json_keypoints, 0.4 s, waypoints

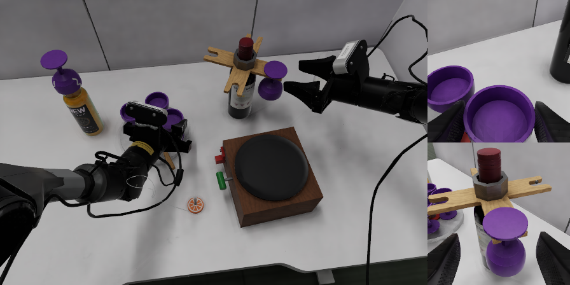R 448 -216 198, 59 76 -28, 78 -63 -4, 62. L 436 54 99, 82 -37 -44, -42 -91 -1, 55. Camera 17 1 694, 51 -5 -86, -10 -99 0
{"right": {"points": [377.2, -306.3, 230.7, 416.6, -190.1, 199.0, 480.4, -241.3, 196.0]}, "left": {"points": [337.5, 98.8, 151.1, 420.0, 19.9, 98.3, 451.4, 88.5, 98.8]}}

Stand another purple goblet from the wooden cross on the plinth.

{"right": {"points": [381.9, -312.2, 226.9, 419.0, -195.6, 193.3, 484.6, -245.6, 193.4]}, "left": {"points": [337.4, 97.8, 147.3, 422.8, 23.7, 95.6, 449.4, 82.8, 95.5]}}
